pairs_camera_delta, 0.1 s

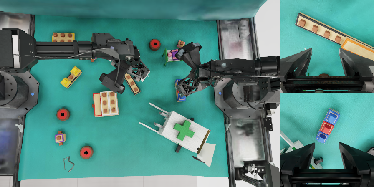R 189 -30 735, -11 17 98, 86 -48 17, 47. L -42 -89 761, -4 18 98, -84 -54 7, 53. Camera 826, 5 -18 -98

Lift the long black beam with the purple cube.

R: position x=+0 y=+0 z=+0 grip=+1 | L: position x=+12 y=+18 z=-9 rotation rx=-0.4 ry=+2.4 rz=+10.2 grip=+1
